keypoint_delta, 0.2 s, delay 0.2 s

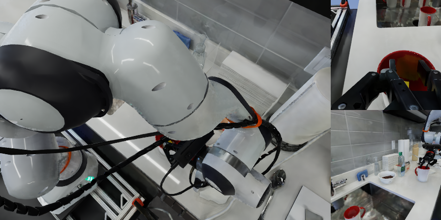R 14 702 250, -63 50 60, 69 1 72, 37. Camera 822, 1 90 45, 100 -1 0

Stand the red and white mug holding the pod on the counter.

R497481501502502501493502494
